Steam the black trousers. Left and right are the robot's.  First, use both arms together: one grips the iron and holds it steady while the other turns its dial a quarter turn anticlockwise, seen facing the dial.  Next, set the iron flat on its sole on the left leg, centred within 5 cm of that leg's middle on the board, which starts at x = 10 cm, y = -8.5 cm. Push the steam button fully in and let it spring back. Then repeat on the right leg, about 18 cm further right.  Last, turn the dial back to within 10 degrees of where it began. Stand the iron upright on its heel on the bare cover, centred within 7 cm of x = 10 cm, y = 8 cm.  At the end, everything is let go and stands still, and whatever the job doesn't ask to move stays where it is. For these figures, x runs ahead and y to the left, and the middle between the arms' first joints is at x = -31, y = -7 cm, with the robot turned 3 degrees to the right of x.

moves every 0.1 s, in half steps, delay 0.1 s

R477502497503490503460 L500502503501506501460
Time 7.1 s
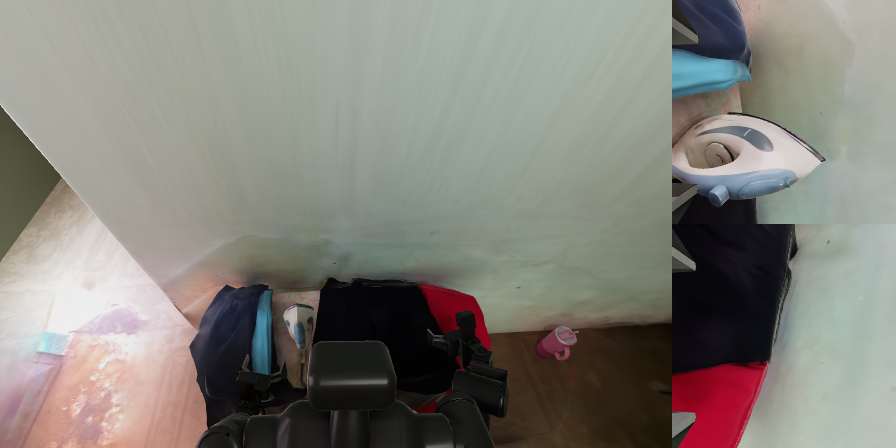C550 R589757357479559578596498527107e583750243 L450755331513526596599501486107e436712197

R453506496507480504460 L500504506501514501460
R436514490507474507460 L497508508503520503460e422502524
R428516487506472508473e511482460 L496508510506520503460e412500529
R445514490504478507486e523480469 L500508508503518503460
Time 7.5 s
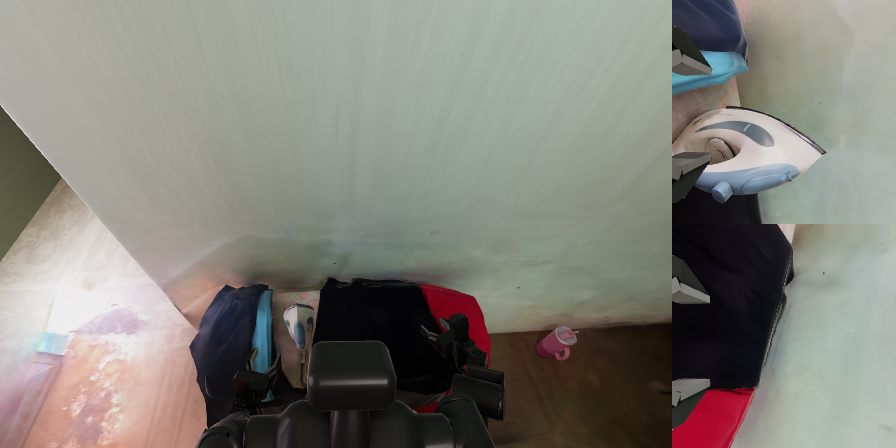C550 R579757357466554577591499541063e581748239 L450755332522525594597501477063e430713199

R449514489504478504494 L500508508503518503460
R435514489508472506500 L499506510503520503460
R442514490506476506500 L494506508503514503471
R445516490504478507500e538482490 L496504510504516501487
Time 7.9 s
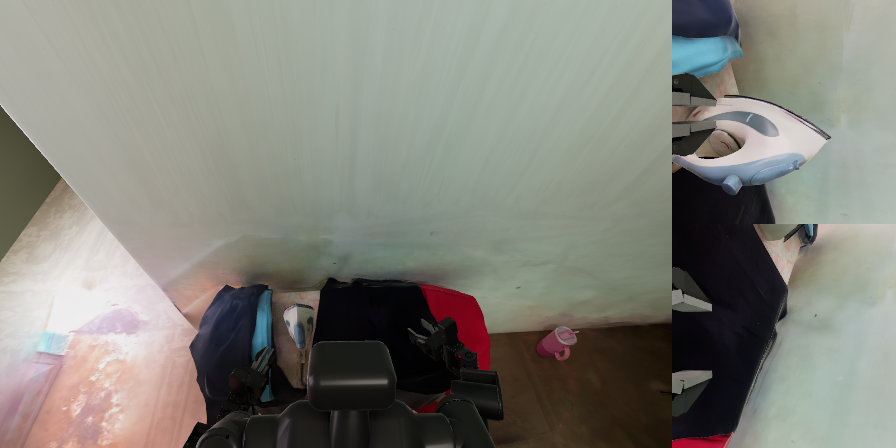C550 R567758355451548573583500556053e585745234 L450757334534524591593503464007e420714204

R434510490507472507500e548480494 L497508508504520501500
R448516487504476504500 L494506508503516503500
R442514490506476506500 L496506510503516503500
R432512492508472506500 L499506510504518501500
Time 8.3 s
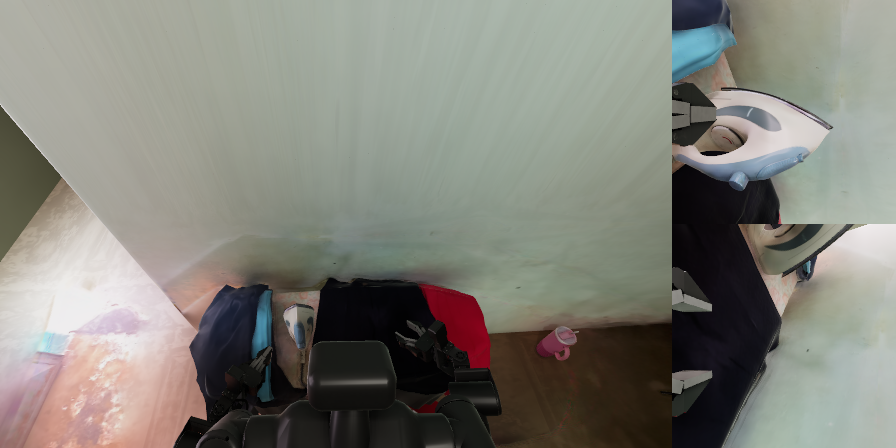C550 R556760354437542565572500569053e591743233 L450758335545522586588505453000e415715208

R445510493506478506500e527496515 L496506510503514503500
R445508493506478506500e528498520 L496504510503516503500
R435510492508472506500 L499504510504520501500
R442508493507476504500 L494506511504514501500
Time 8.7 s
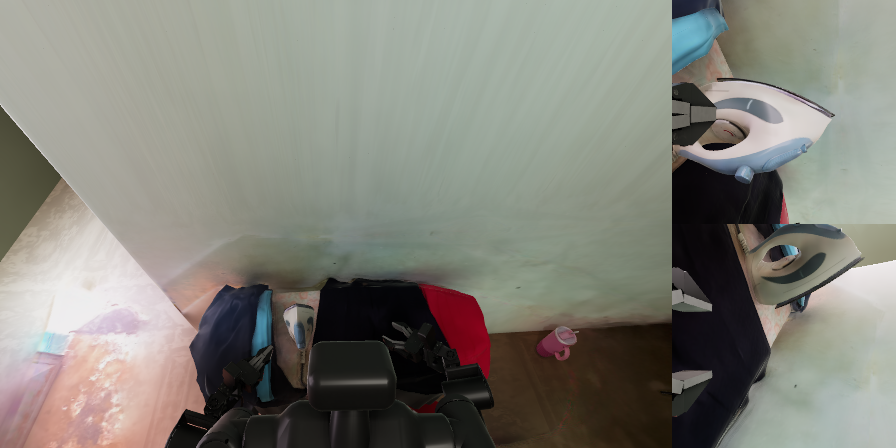C550 R544762352425536555559499581053e594743236 L451760336556521580581506442000e410717212

R443510494507476504500 L494506511504516501500
R434508493510472507500 L499506510504520501500
R445508496507478507500 L499506510503514503500
R445508496506478506500 L499504510503516503500
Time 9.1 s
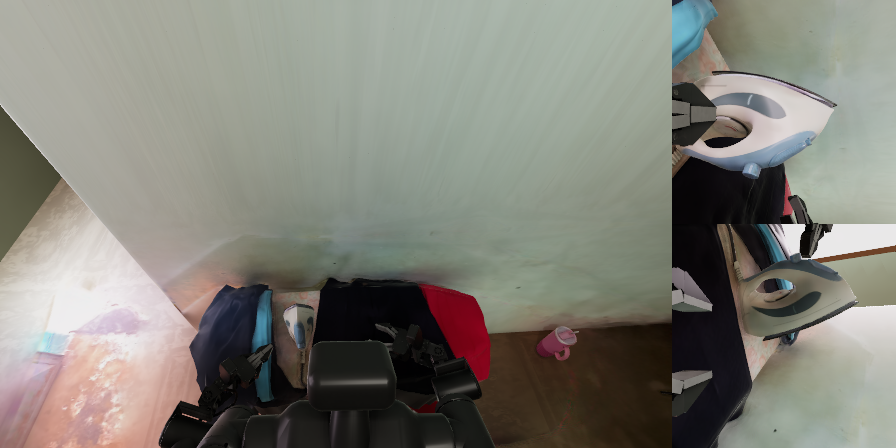C550 R531763350415529543544496590053e595745243 L450761337565520574574509433000e405719218

R434508493508472506500 L500506508504520501500
R445506496508476506500 L497506511504516501500
R445508496508476506500 L499506510504516501500
R435510495508472506500 L499506510504518501500
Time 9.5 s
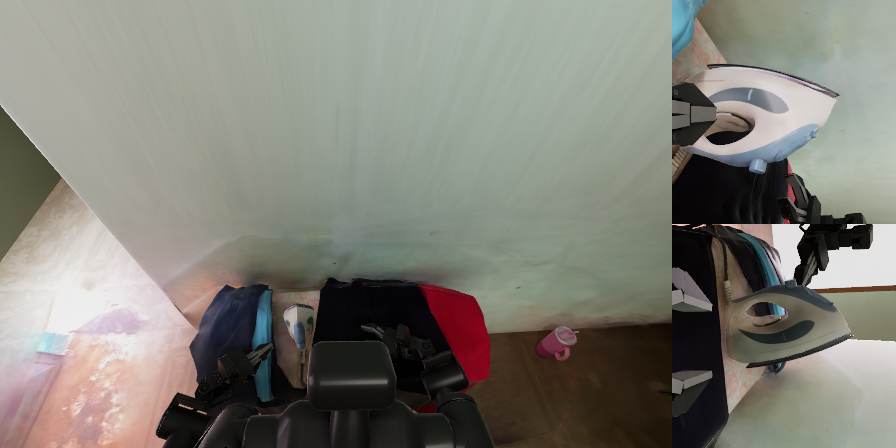C550 R520765349407524529528493596053e594748250 L450762339573519566565511425000e402721224

R443506497507478504500 L497506511501514501500
R443504497508478506500 L499504510503516503500
R434506493510472507500 L500506508504520501500
R442506496508478506500 L497504511504516501500
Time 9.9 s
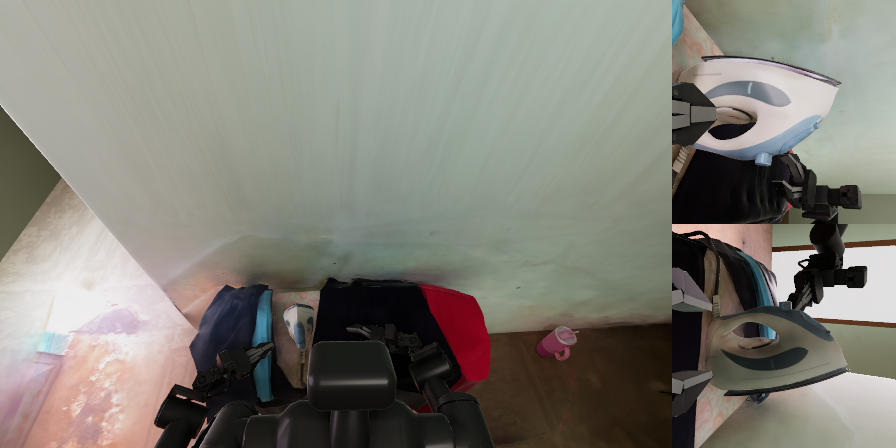C550 R508766347403519513511488599053e591750259 L450764340580519556555514417000e399723230

R452504500507482504500 L497504511503512500500
R456506496507482504500 L500502508503512500500
R458504497506482506500 L499504507501512501500
R467502499503486503500e496500541 L499502507501510501500
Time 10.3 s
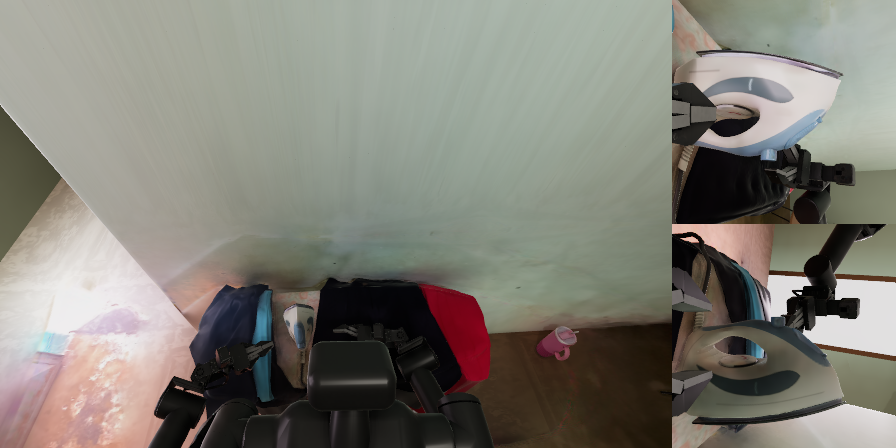C550 R499768346401515500498483599053e586752267 L450765341586519548546515413000e397725236

R475500500503490503500e504496535 L499502507503506500500
R480502500504492501500 L500500506503506500500
R483504500503494500500 L500500503
R484502499503494500500 L499500504500504500500
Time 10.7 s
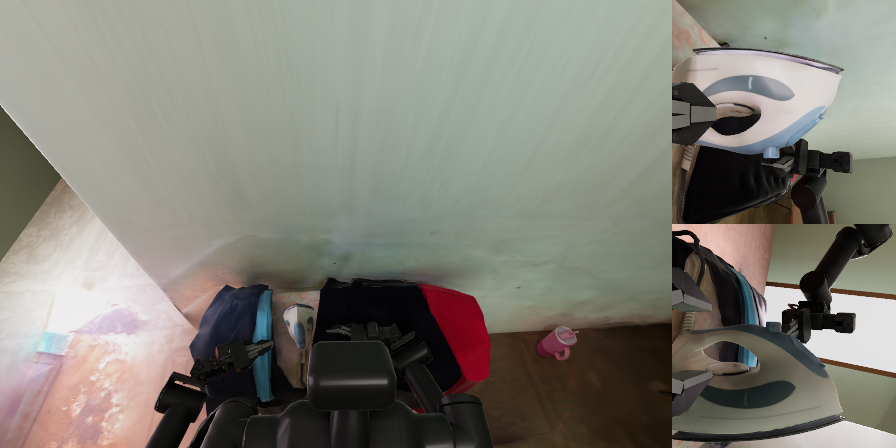C550 R494768346401513494491481598053e585752273 L450765342588519544542517411000e396726239

R487500499501494501500
R489500500501494501500e507496521 L500500503500502500500
R489500500e509494523 L501500501500504500500
R490504499503494500500 L500502503
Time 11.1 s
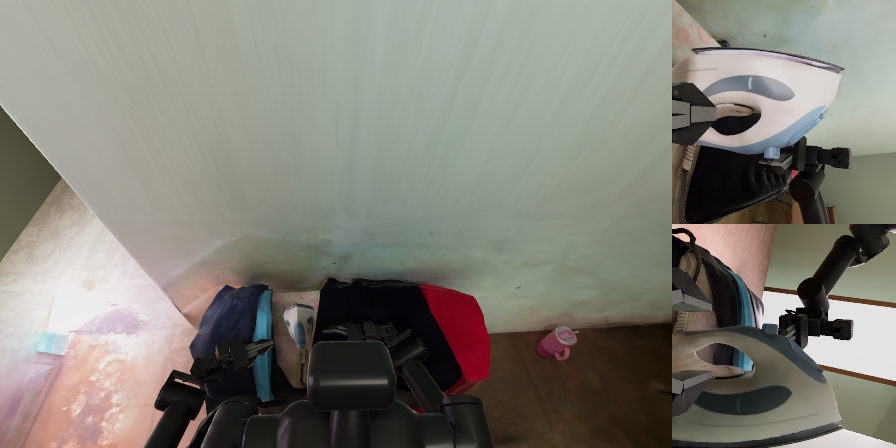C550 R491768345401512490488480597053e585752276 L450765342589519542540517410000e396726241

R493502499
R496500501
hold
hold
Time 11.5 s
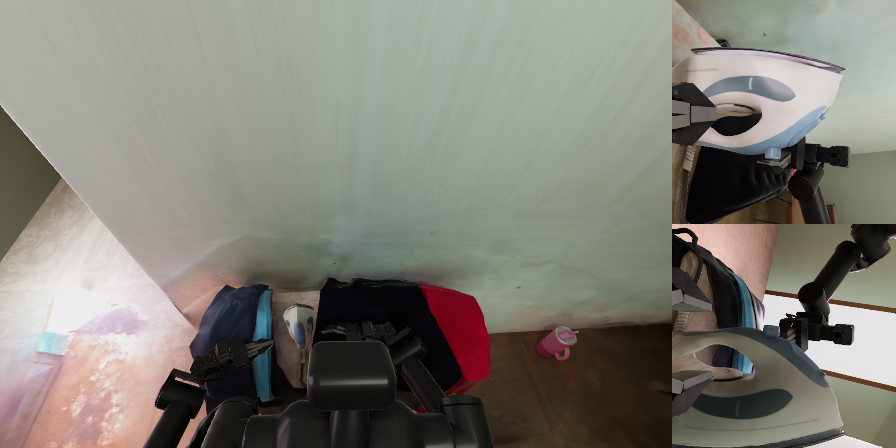C550 R490769345401512488486479597053e584752278 L450765342589519542539517409000e396727242

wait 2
R472500497 L524502510501502499500
R446502494501502499500 L548506520503504494500
R438504492 L551506523
R448504493 L540504520
R458504494e494498517 L530502515
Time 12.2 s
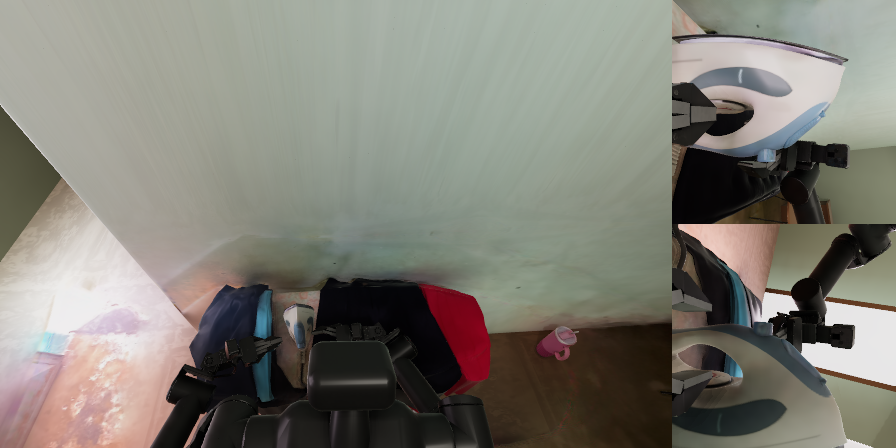C550 R481769344401513489487478597053e580753279 L457767345590516540538517409000e398731245

R476504499e510494518 L520500508
R483506497 L514500506
R482506499 L513500507
R480504497 L514500506
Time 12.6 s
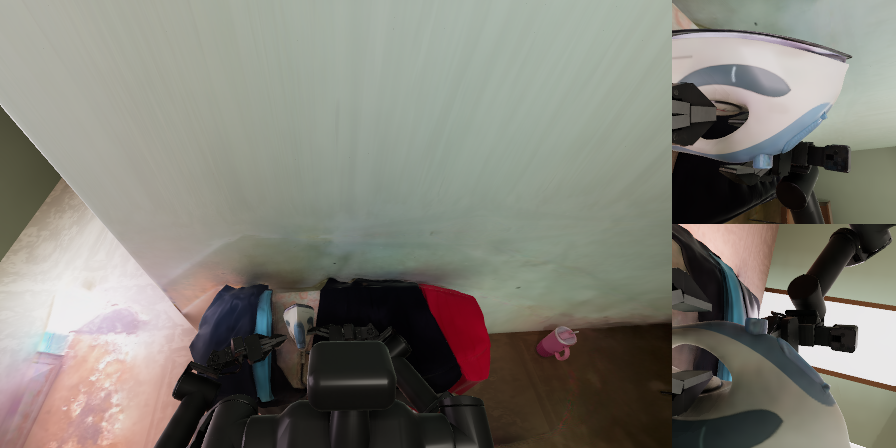C550 R475770344401512489487479597053e580752282 L461767347590516540538517409000e399732246

R487502499e509496514 L510500504
R489502500e513494516 L508500503
R492506500 L508500503
R490504499 L508500503
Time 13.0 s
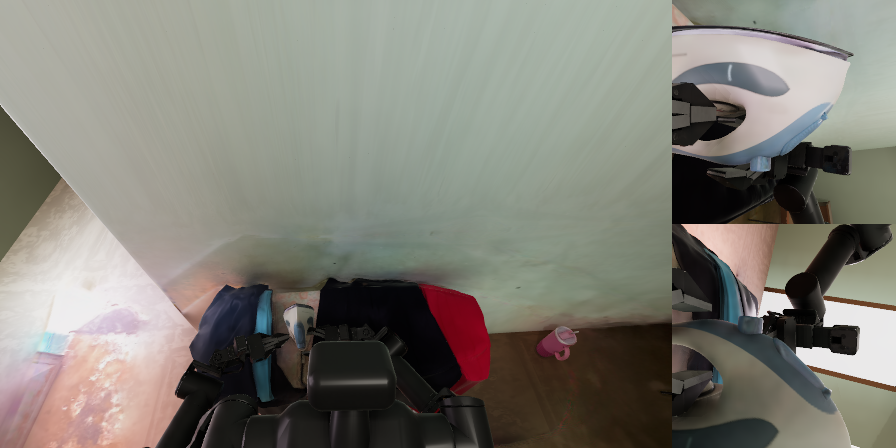C550 R472770343401512489487478597053e580752284 L462767348590516540538517409000e400733247

R490502499 L508500503
R490502499e507496513 L508500503
R490504501e510494516 L508500503
R497504500501500499460 L506500503
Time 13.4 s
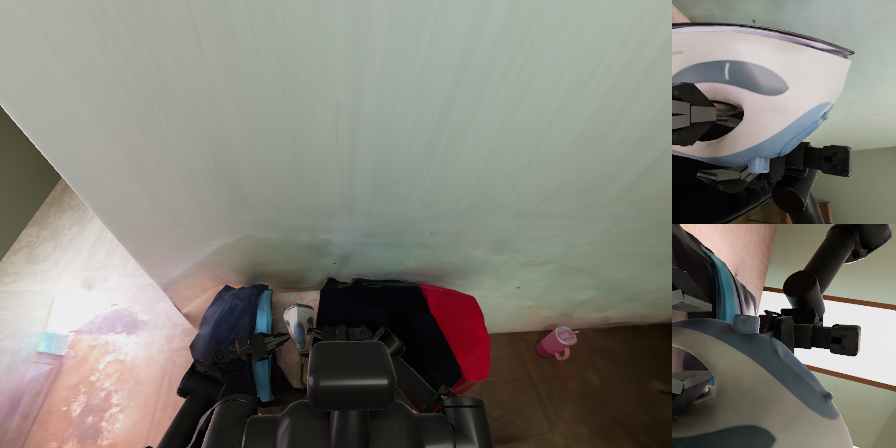C550 R470770343401512489487479597053e579752285 L463767348590516540538517409000e400734247

R500502500500502500460 L504500501
R500502500500502500460
R500502500500500500464
R503502500500500500464
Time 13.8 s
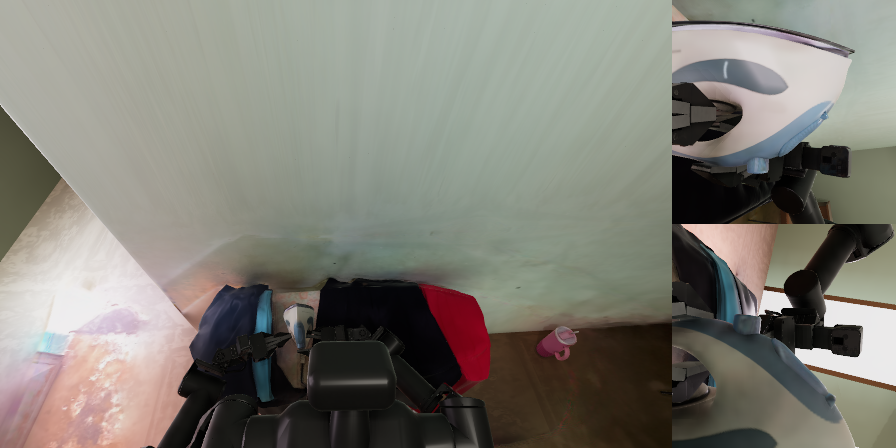C550 R470770343401512490487478597037e580751286 L464767348590516540537517409000e400734247

R501502501499500499463
R501500501
hold
hold
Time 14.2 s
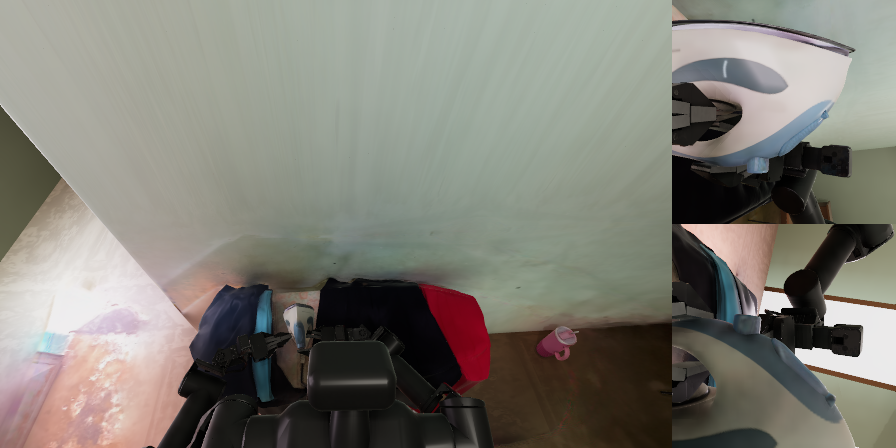C550 R470770343401513489487479597037e580751286 L464767348590516540538517409000e401734247

hold
R500500500 L516500504
R499502501 L530500510499502499500
R497502500 L520496514
L501494518
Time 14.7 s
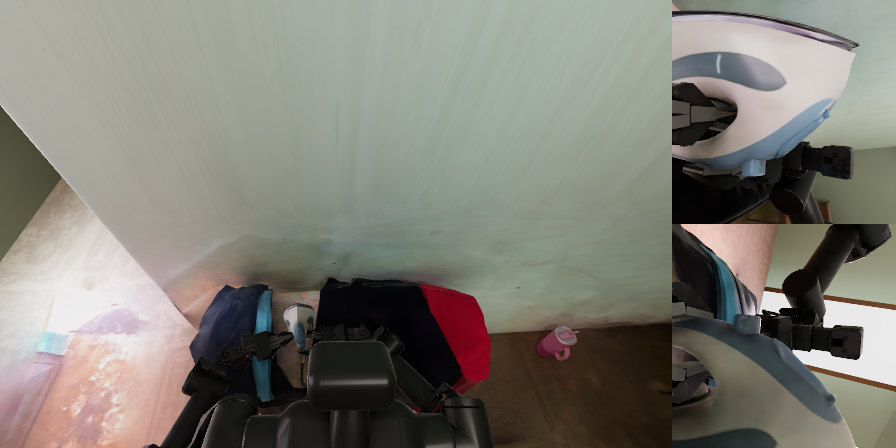C550 R470770343401513489487479597037e580751287 L467768350591516539537516408000e401735249

R497500497e511494511 L492496520
R497500497e514494511 L492498520
R500504494 L490506516500498503500
R499502493 L489512514501496507500
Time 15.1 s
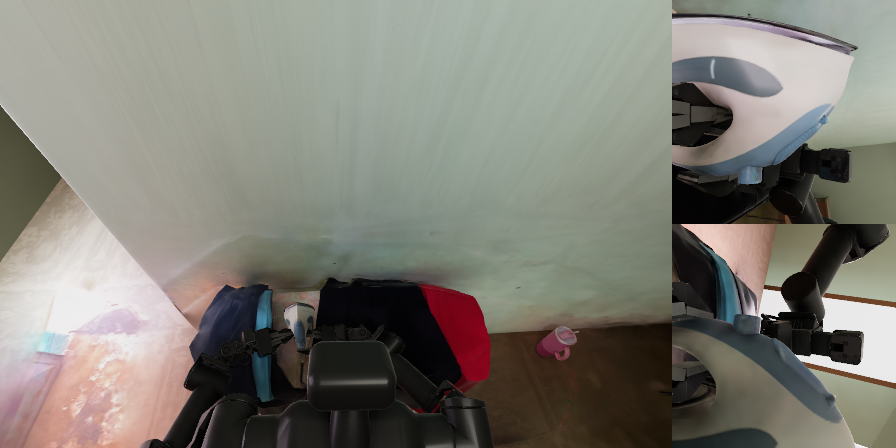C550 R470770344401512490488479597037e581750288 L468767352591516538535516408000e402736251

R497502492 L489516511501494510500
R496502490 L492516511501494510500
R496502490 L492514511501496510500
R496502490e509496508 L492514511501496510500
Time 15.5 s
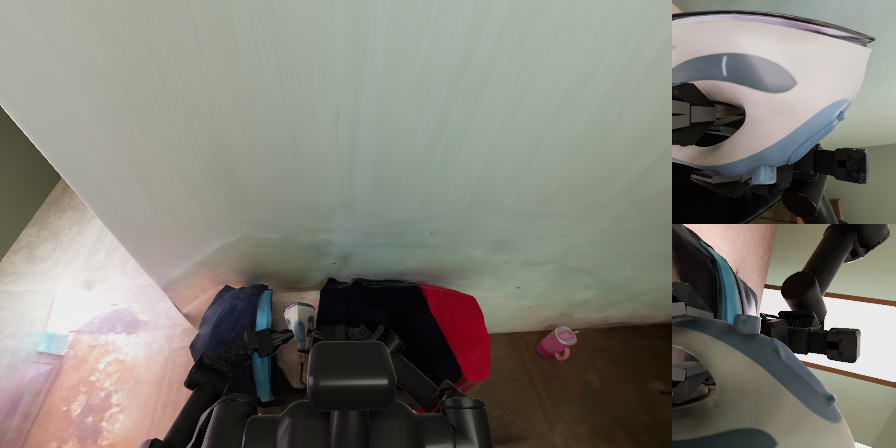C550 R470770344401513491488479597037e582750288 L467771352590521539535519408000e401736251

R496502490e510494510 L492514511501496510500
R497502492 L493514510501496510500
R497500492 L492514511501496510500
R496500493 L492512511501496510500
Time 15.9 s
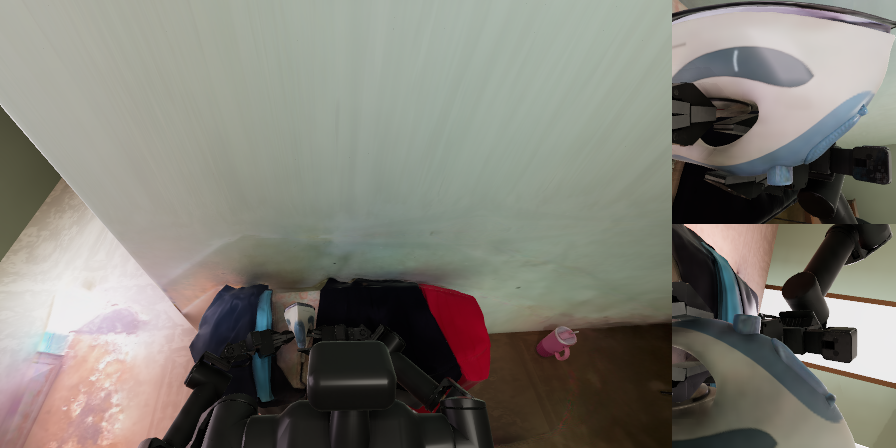C550 R470770344401513491488479597037e583749289 L467774352588527539534521408000e401736252

R496500493 L493506510501496507500
R496500493 L492504511500496506500
R496500493 L492508511501496507500
R496500493 L490508510501496507500
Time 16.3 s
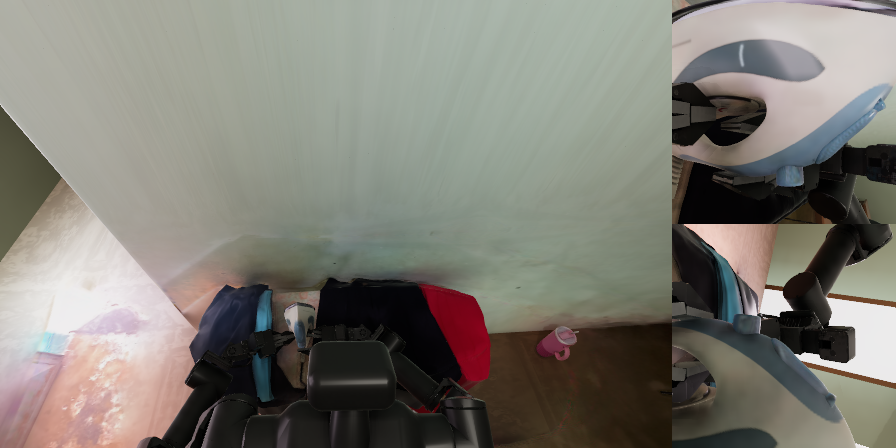C550 R470770344401513491488479597037e583749290 L467777353586532539533523409000e400735252

R496500493 L490508510501496507500
R496500493e509496508 L492510511501496507500
R496500493e509494508 L492510511501496507500
R499500493 L492506511501496504500
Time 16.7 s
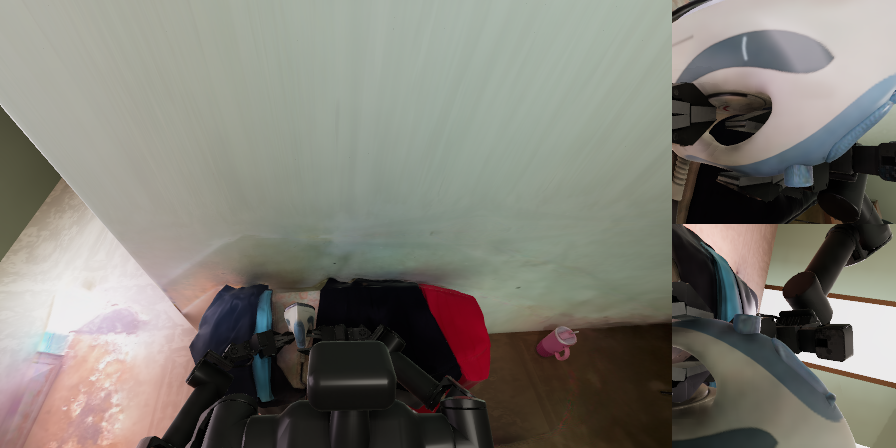C550 R470770344401513491488479597037e583749290 L467778353585535540533525409000e400735252

R499500493 L490500510
R497500494 L490500510
R497500494 L490500510
R497500494 L490500510
R499500493 L490500510
R499500493 L490500510
R497500494 L490500510
R497500494 L490500510
R497500494 L490500510
R499500493 L490500510
R499500493 L490500510
R497500494 L490500510
R497500494 L490500510
R497500494 L490500510
R499500496 L494502494
R499500499 L499506484
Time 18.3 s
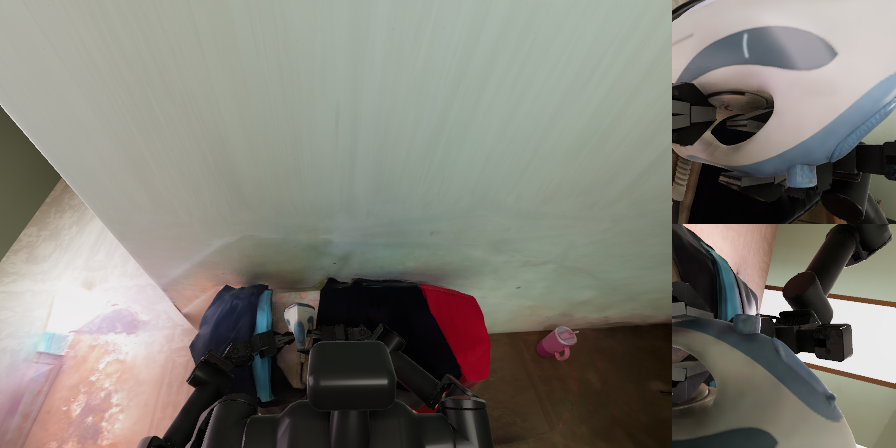C550 R470770344401513490488479597037e584749291 L468779353584536541533525409000e400735252

L500506480
L497496486499502496500
L490486493500502492500
L486486497500500492500
